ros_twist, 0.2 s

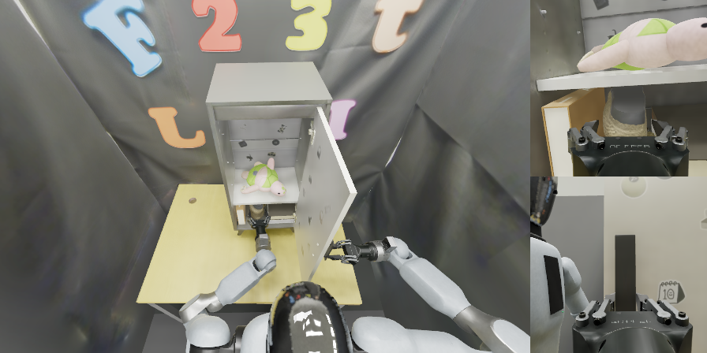R 278 -157 498, -7 98 17, 100 7 0, 30. L 624 105 261, 99 14 -6, 13 -99 -6, 81. Camera -40 72 1266, 67 -1 -74, -1 -100 0

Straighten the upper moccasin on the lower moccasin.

right_twist: {linear: {x: -0.003, y: 0.000, z: 0.000}, angular: {x: 0.00, y: 0.00, z: 0.00}}
right_gripper: {position: 0.000}
left_twist: {linear: {x: -0.136, y: -0.006, z: -0.034}, angular: {x: -0.08, y: 0.06, z: -0.15}}
left_gripper: {position: 0.082}
